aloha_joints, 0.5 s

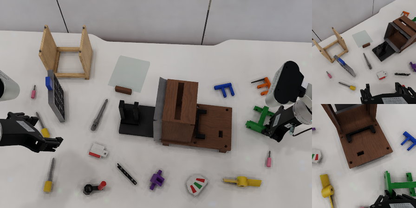R joints 55 92 -134 -31 -85 -59 118, 418 -210 23, 9 24 -97, 92 -40 -1, 7. L joints -24 -35 139 115 -85 -27 -2, 326 273 194, 38 -27 -88, -59 -81 -1, 62. Camera 94 51 776, 46 2 -89, 4 -100 0
[-0.417, -0.618, 2.429, 2.013, -1.477, -0.468, -0.037, 1.00, 0.967, 1.612, -2.345, -0.545, -1.482, -1.030, 2.062, 0.11]

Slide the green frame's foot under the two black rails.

[-0.639, -0.701, 2.380, 1.935, -1.732, -0.694, 0.185, 0.36, 0.985, 1.499, -2.286, -0.687, -1.396, -1.194, 2.027, 0.00]
